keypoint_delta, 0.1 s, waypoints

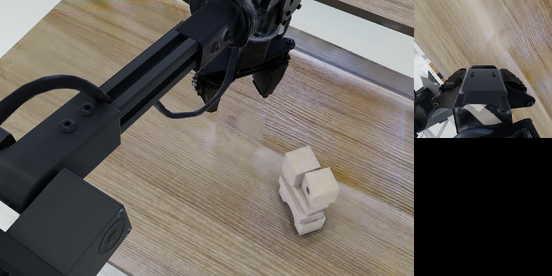R 30 426 326, -13 99 4, 90 10 41, 50. Camera 602, 0 85 53, 100 0 0

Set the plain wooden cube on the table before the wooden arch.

R555534474519507499522497493
